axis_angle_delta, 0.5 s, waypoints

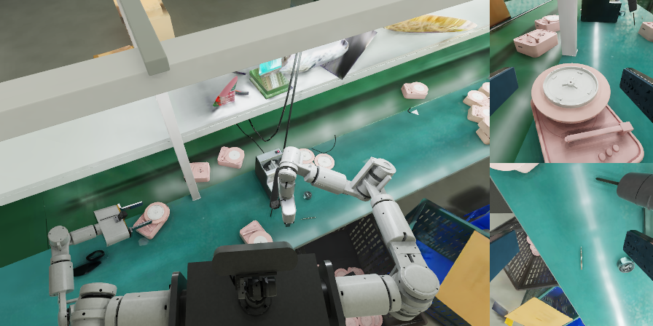R 374 -171 149, 2 -10 -100, 100 -1 2, 93. L 440 436 103, 47 -81 -35, -87 -50 -1, 93. Camera -103 21 1254, 56 -3 -83, -7 -100 -1

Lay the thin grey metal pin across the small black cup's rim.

right position: 3.0 -11.8 -10.1; rotation: 0.86 0.24 0.46 6.2; gripper: 9.4
left position: 0.0 0.0 0.0; gripper: 9.4
